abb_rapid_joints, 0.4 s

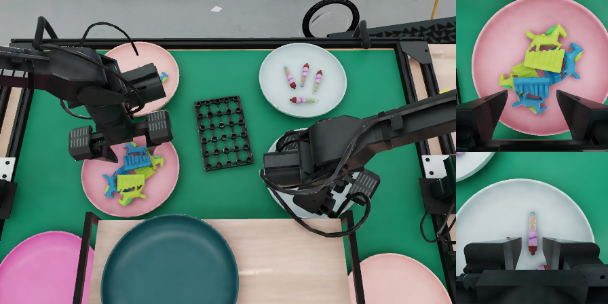R joints 2 102 62 -62 17 -55, 45 -210 40, 30 -19 -93, -53 -85 1, 25. L joints 20 97 61 -52 10 -81, 72 173 48, -15 -9 -98, -20 98 -6, 68. Camera -220 -14 749, 39 -1 -92, -1 -100 0
T_ROB_R: MoveAbsJ [1.7,102.5,62.4,-62.5,16.8,-55.0], vmax, fine, tool0;
T_ROB_R: g_MoveTo 25.5;
T_ROB_L: MoveAbsJ [20.4,97.5,61.5,-51.5,9.5,-81.4], vmax, fine, tool0;
T_ROB_L: g_MoveTo 67.9;

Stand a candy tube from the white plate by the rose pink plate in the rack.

T_ROB_R: MoveAbsJ [1.7,102.9,61.0,-60.9,16.7,-54.9], vmax, fine, tool0;
T_ROB_R: g_MoveTo 24.5;
T_ROB_L: MoveAbsJ [20.2,98.3,60.2,-49.4,9.5,-81.6], vmax, fine, tool0;
T_ROB_L: g_MoveTo 67.7;
